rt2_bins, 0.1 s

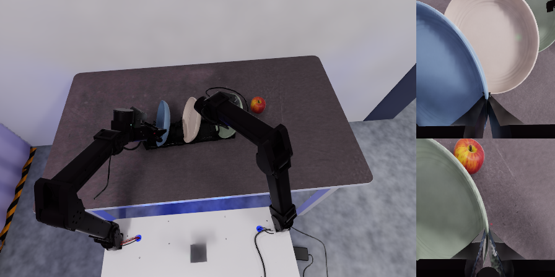R 383 -205 160, 37 -60 -71, -61 -73 30, 3. L 363 101 164, 41 -70 -59, -69 -66 31, 3. Camera -161 -45 941, 52 -3 -86, -10 -99 -3

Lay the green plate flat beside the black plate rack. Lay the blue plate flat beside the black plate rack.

0 128 128 128 128 128 128 255 127 127 128 127 130 128 255
